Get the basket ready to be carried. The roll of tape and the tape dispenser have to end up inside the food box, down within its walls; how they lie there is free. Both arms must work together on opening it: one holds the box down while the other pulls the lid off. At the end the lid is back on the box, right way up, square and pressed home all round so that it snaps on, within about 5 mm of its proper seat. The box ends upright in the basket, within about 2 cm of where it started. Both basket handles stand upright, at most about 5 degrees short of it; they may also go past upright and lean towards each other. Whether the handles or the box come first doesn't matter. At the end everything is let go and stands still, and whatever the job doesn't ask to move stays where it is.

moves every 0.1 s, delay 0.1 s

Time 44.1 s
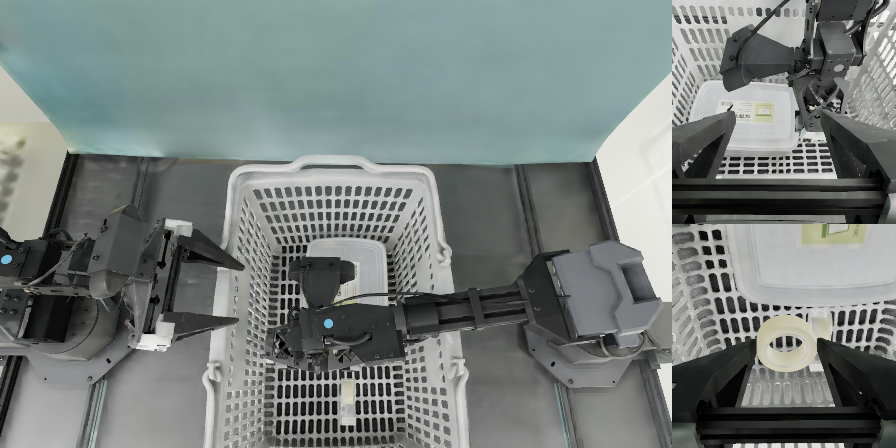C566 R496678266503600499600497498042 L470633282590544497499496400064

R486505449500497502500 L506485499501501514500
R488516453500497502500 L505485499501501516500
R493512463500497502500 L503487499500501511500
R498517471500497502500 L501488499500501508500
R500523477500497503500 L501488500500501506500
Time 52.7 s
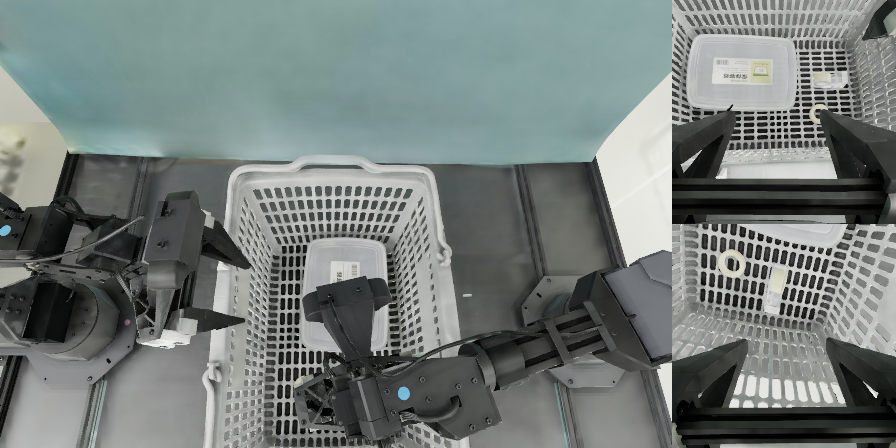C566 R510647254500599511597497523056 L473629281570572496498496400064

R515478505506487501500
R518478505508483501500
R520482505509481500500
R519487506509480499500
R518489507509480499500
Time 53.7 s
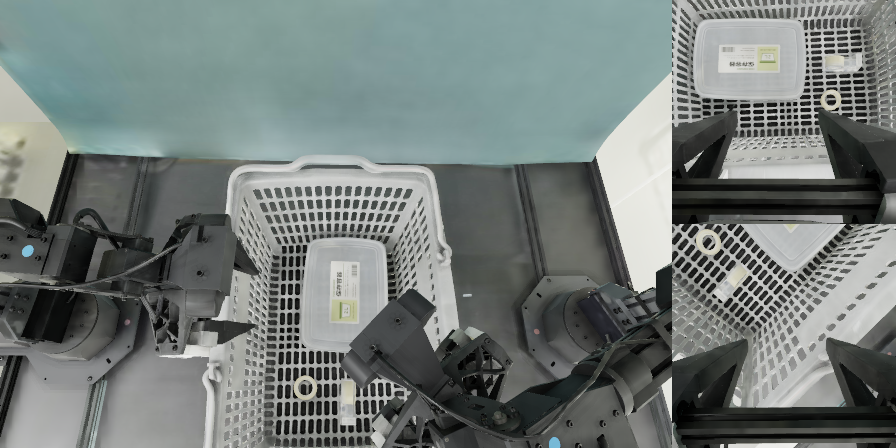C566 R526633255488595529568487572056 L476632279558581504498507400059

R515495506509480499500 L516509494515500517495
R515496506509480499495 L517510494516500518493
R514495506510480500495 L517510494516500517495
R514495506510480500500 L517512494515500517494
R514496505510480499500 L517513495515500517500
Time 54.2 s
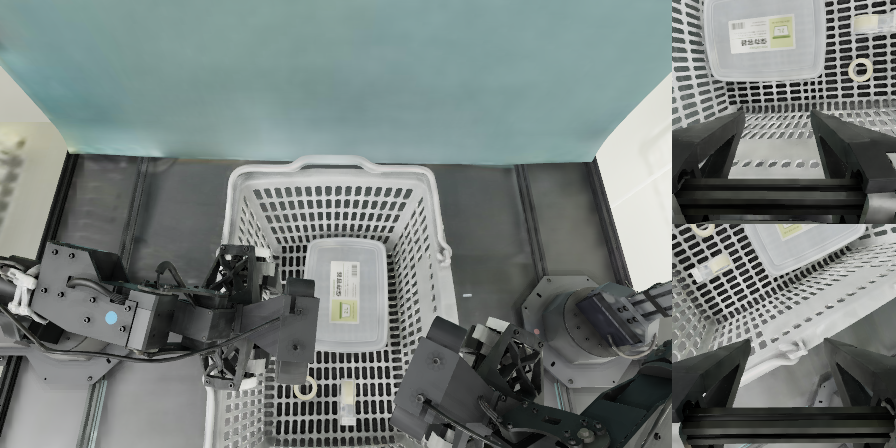C566 R534629257477591535540476588052 L483638276534591523492527404048

R514497505510480499500 L518517494515498514495
R514497505510480499500 L519519493515497512500
R512497504509481499500 L521523494514495508500
R511498504509482499500 L522526494514493504500
R507500503508488499500 L516520497510495501500
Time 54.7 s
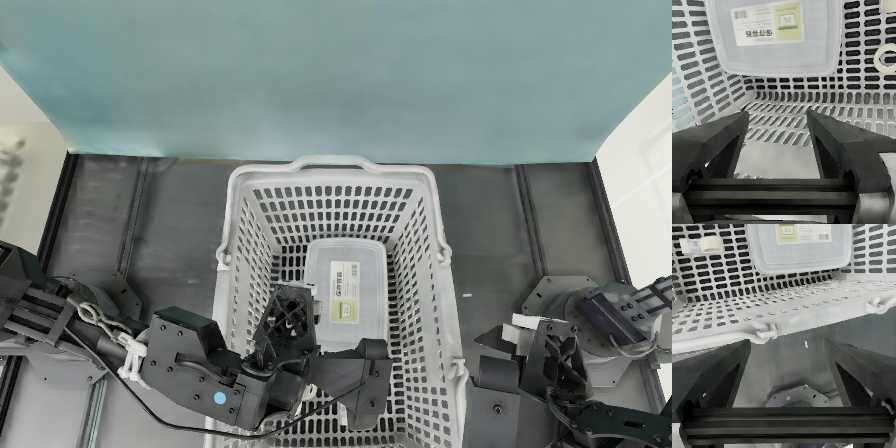C566 R542625258466587536510465593052 L492648273514589543488545411043

R506501502507489499500 L516520496509496501500
R506501503508487499500 L518523496510494500500
R506500503507487499500 L517523496510494500500
R507500502508486499500 L517524495511495501500
R507501502508486499500 L517523496511494501500
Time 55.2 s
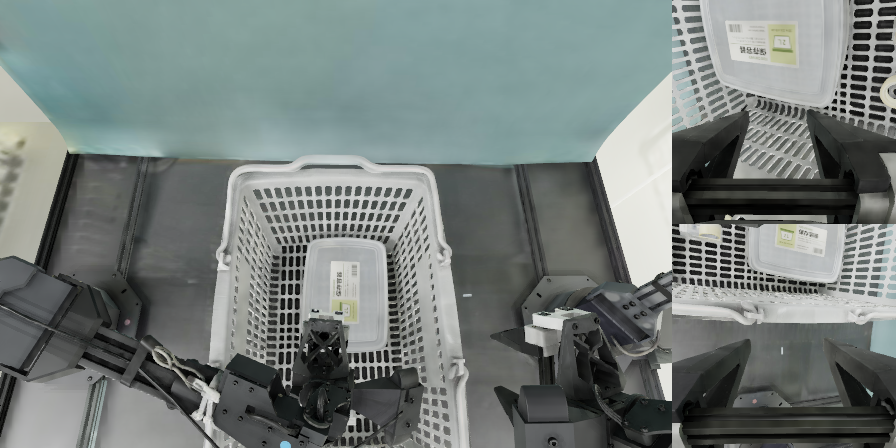C566 R547622259459584535490457590052 L499661271507582556493557418043

R506501501507488499500 L516520497510495500500
R506501501507488499495 L510516498506496499500
R505501501508488499495 L506512499503498498500
R504502500507489499500 L504508500502499498500
R502503500506492499500 L503505500
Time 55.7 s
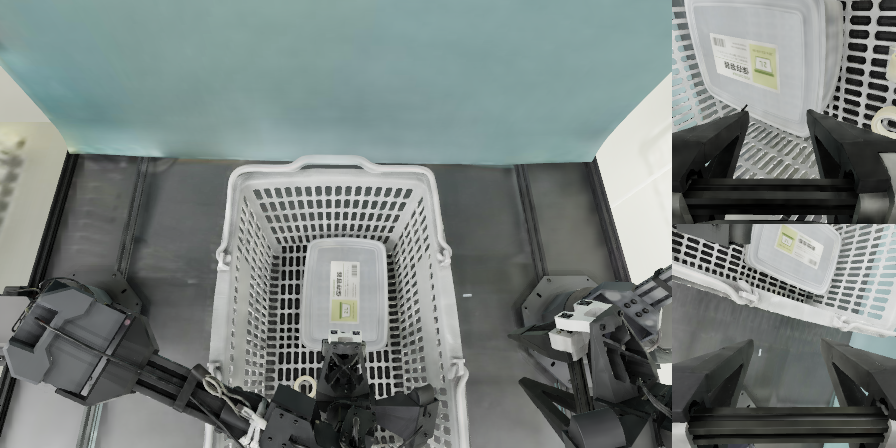C566 R552620259452581532471451582047 L504672270502577564495564423043

R500504500506493499500 L501505501
R500504500506494499500 L500504501
R499504499505494499500 L498504502
R500505498505495499500 L498503502
R499504498505495499500 L498504502
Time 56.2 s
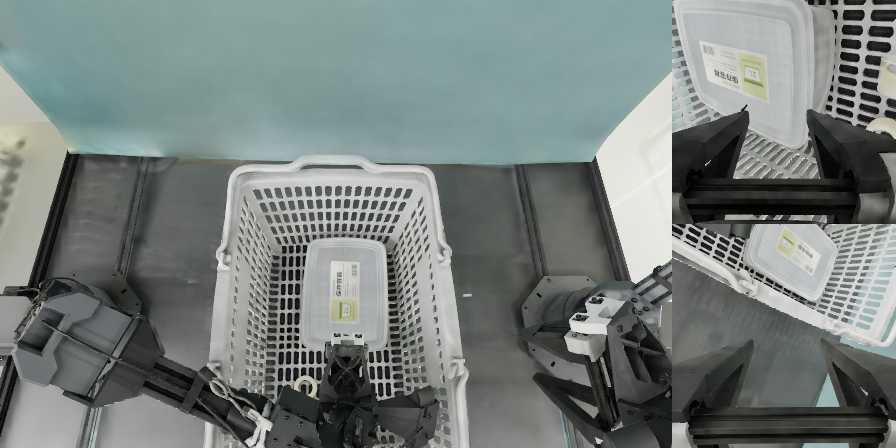C566 R555618260448580530462447576047 L505676269503577564496564423043

R499504499505495499500 L498504502
R497505499505497499500 L497501502
R496506499504499499500 L497499502
R495507498503500498500 L498497502
R495507498503500499500 L498496502
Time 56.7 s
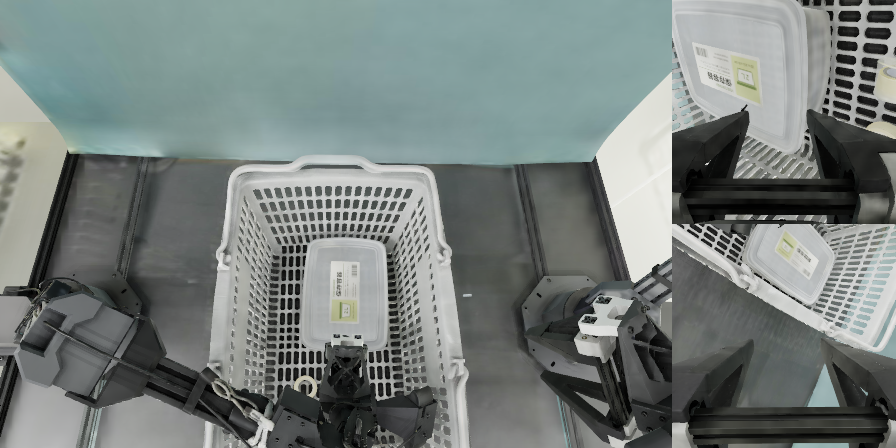C566 R556618260446579529458445572047 L505678270503577564496564423043

R495507499503501499500 L497496502
R494507498503501499500 L497496502
R494507498503501499500 L497496502
R494507498503501499500 L498496502
R494507498503501499500 L498496502
R494507498503501499500 L498495502
R494507498503501499500 L498495502
R495505498 L498495502
R497503499 L498496501
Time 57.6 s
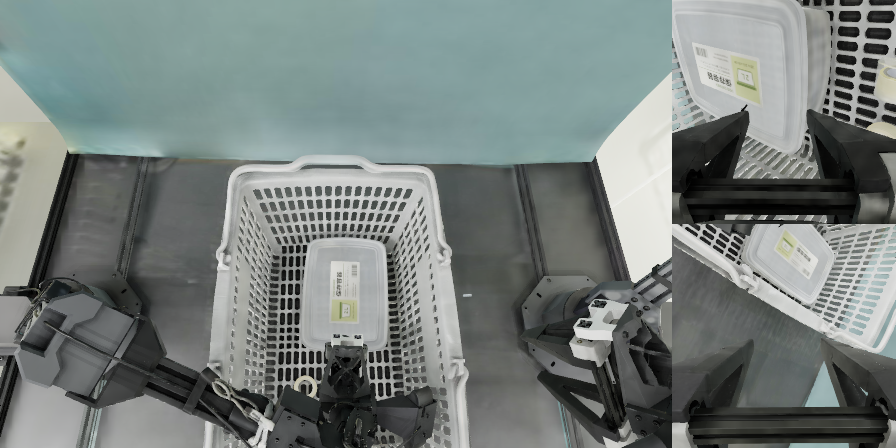C566 R555619259447579530457444571047 L505679270503577564496564423043

R498501500 L499496500
L499496500
L499496500
L500504503
L500512506
L500511505
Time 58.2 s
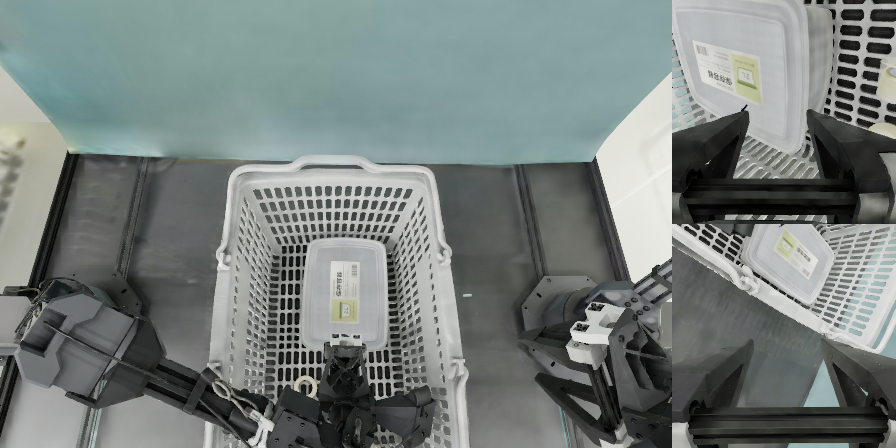C566 R555619259447579531457444570047 L505680270503576565496565424043

L501511506
L501513508
L502513509
L501510508
L501508508
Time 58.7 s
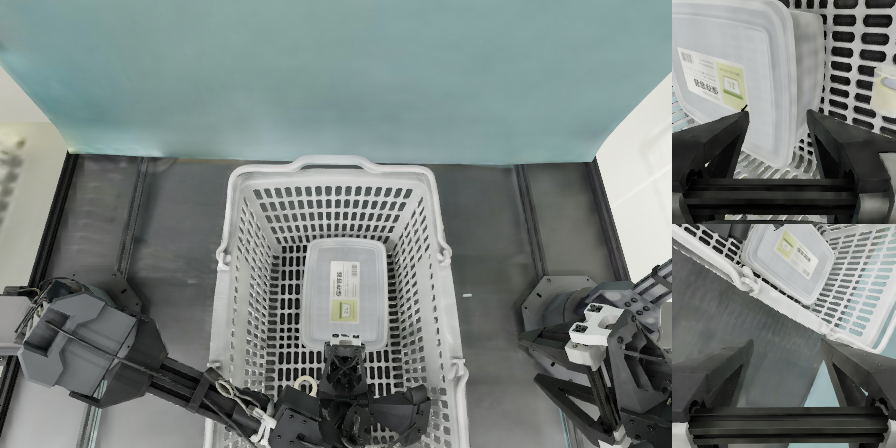C566 R555619259447579531457444570047 L505684271504576564496564424043

L501508508
L500508509
L500508509
L500507510
L500506509
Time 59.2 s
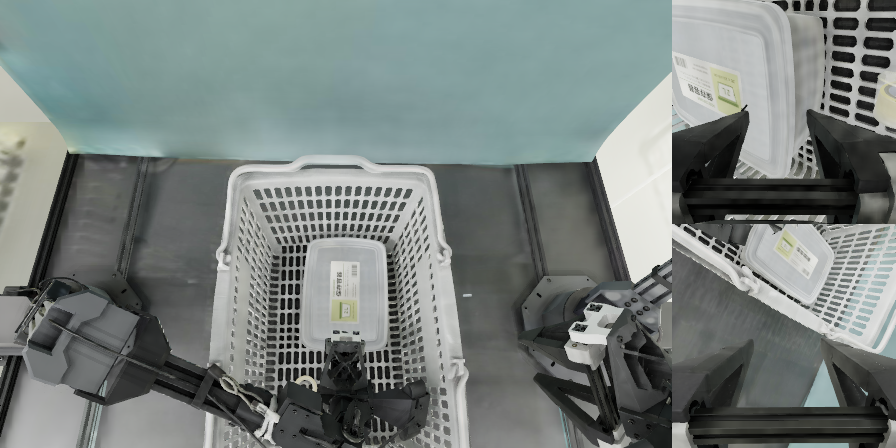C566 R555619259447579531457444571047 L506687273504576564496565424043

L500504508
L500503506
L499502505
L499502505
L500501505
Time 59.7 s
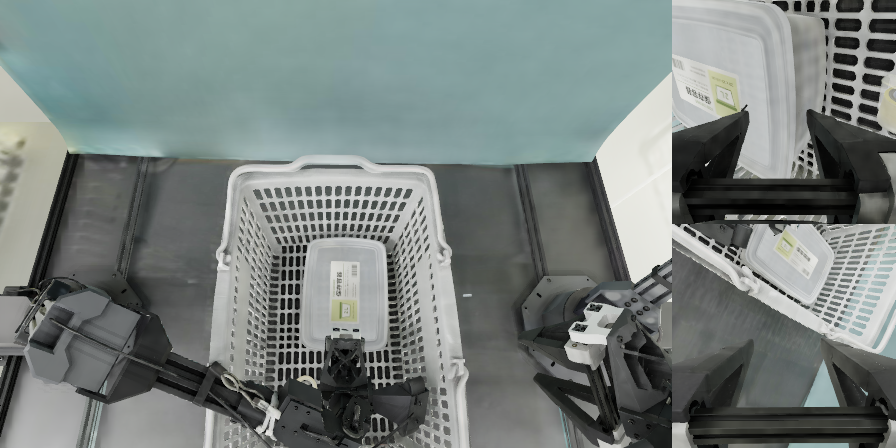C566 R555619259447579531457444571047 L506688274504576564496565424043

L500501505
L500501505
L500501504
L500501504
L500501504
L500500503
L500500503
L500500503
L500500503
L500500503
L500500503
L500500503
L500500503
L500500503
L500500502
hold
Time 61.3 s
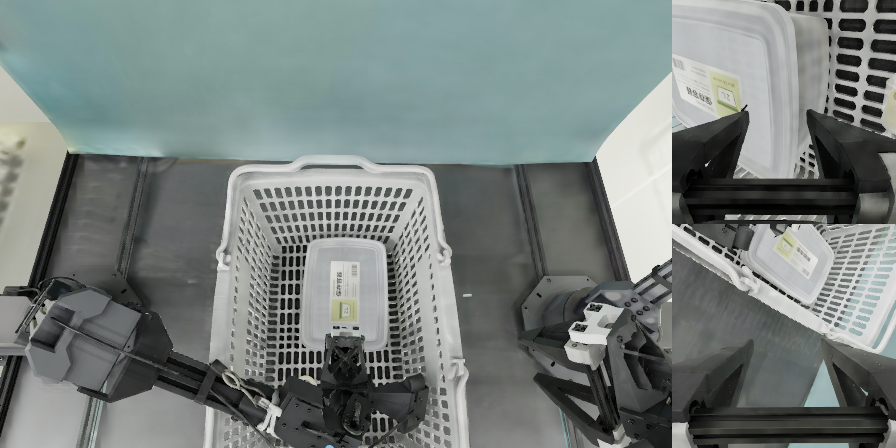C566 R555619259447579531457444571047 L506689275503576565496565424043

hold
hold
L500500500500500500460
L500500500500500500460
L500500500500500500472
L500500500500500500479
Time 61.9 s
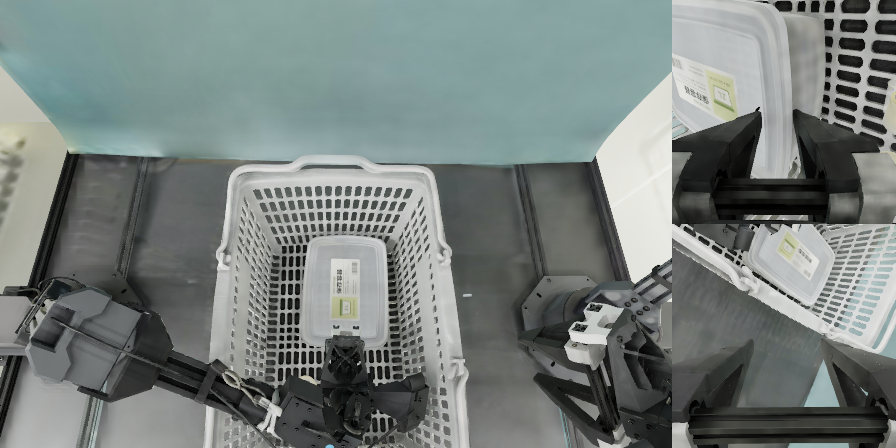C566 R555619259447579531457444571047 L506688275503576565496565424022

L500500500500500500479
L500500500500500500479
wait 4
L501489505493499500490
L502479510485497501490
L502470513479496500490
L503466513477495499490
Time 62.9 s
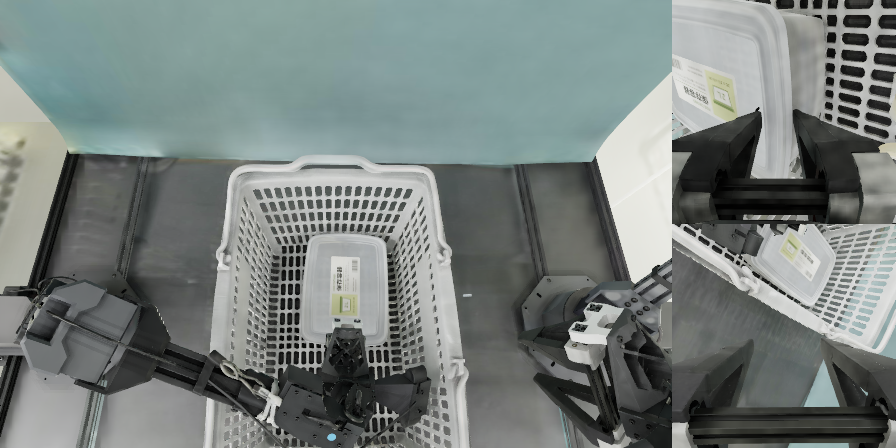C566 R555619259447579531457444571047 L506685276502581559495559419022

L503467511477496499490
L502467509476497499490
R491503504505496495500 L502469511476498499490
R481505507510493491500 L503470514476498499490
R473506509513491488500 L503471517477498499490
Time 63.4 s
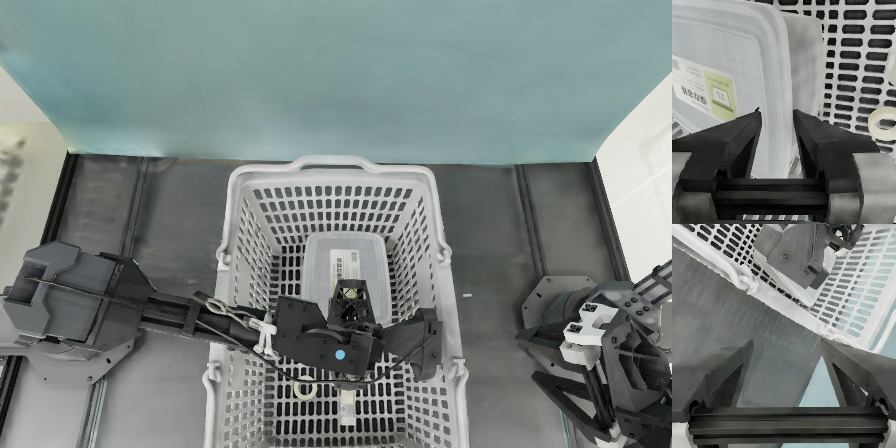C566 R553620260449580533453442567047 L506674281499596530497529404022

R472505509513491488500 L503473520477497498490
R472505509513491488500 L503475523477497498490
R472504509513490488500 L502477525477498498490
R472504509513490488500 L502481524480498499490
R472504509513490488500 L502485522483498499490
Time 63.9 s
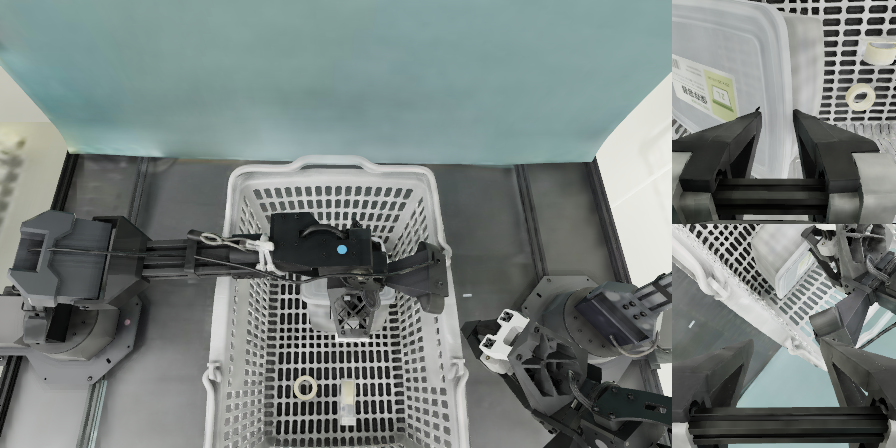C566 R541624264460580544432442544047 L507664289499600497500497400021

R472503509513491488500 L503491515488499499490
R472503510513491488500 L503495510491500499490
R473503511513491489500 L503498504495501499490
R473503511514490489500 L503499501497502499490
R474505511514490488500 L503500499
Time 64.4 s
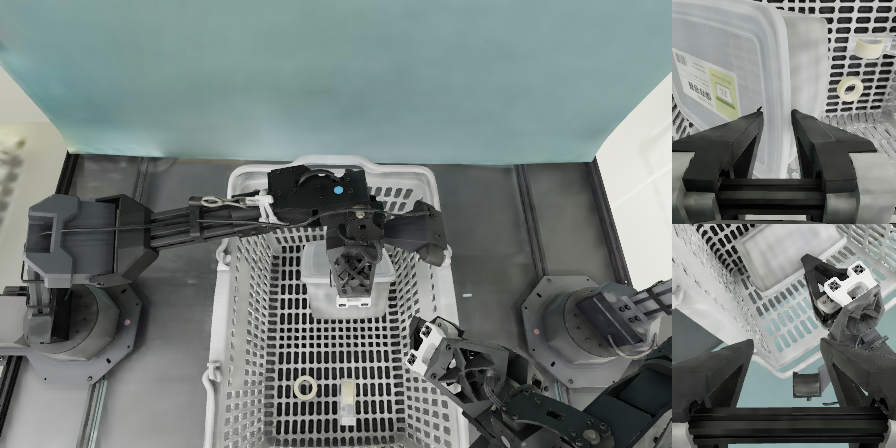C566 R529628269468577555416450520047 L507660294500599484503484401019

R474506511514490488500 L503500499
R476509512513494488500 L503500499
R478512512513496488500 L503500499
R481516513513499487500 L503500499
R482520514514501486500 L503500499
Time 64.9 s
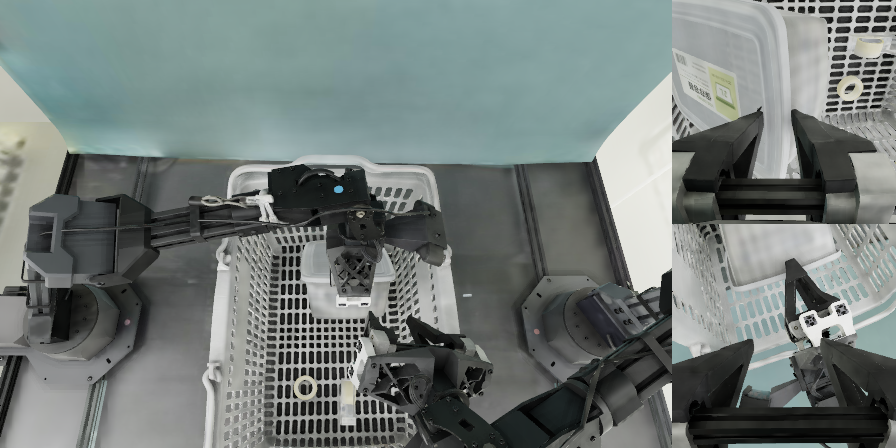C566 R518635273476569568406467500047 L507660295500599484502484401019

R484523514514502486500 L503500499
R485523514514502486500 L502500498
R485523515514502485500 L502501498
R486521514513502486500 L502501498
R491512510509501491500 L502501498
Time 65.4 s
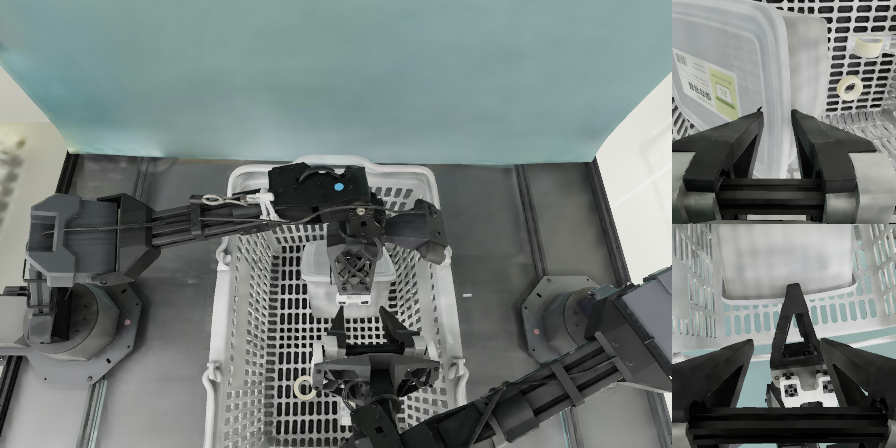C566 R511648279492556583400491497047 L507660295500598483502483402019

R493508509507501493500 L502501498
R494507509506501494500 L502500498
R495506509505501495500 L502500498
R497504509502500498500 L502501498
R498502508 L502501498
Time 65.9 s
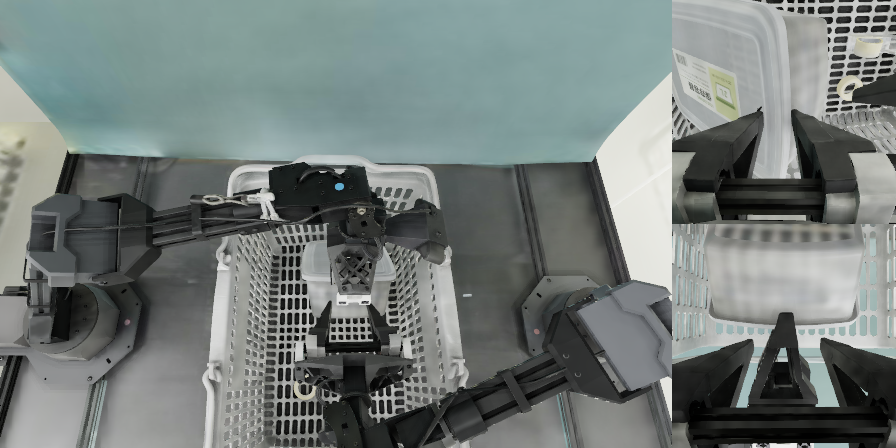C566 R507656282499547588400502498047 L507660295500598483502483402019

R500502507 L502501498
R501502506 L502501498
R502502506 L502501498
R502503507 L502501498
R502503506 L501501498
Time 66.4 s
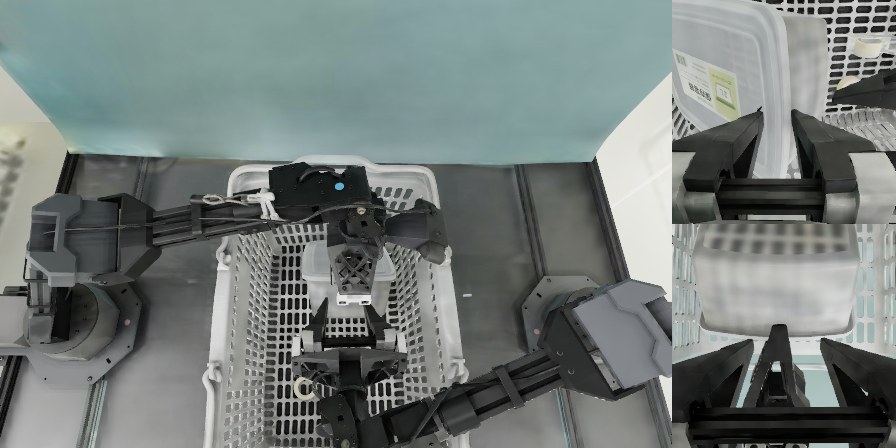C566 R506658284498547588400502497047 L507660295500598483501483402019

R502502506 L501501498
R502501505
R502499505
R503497503
R503496503
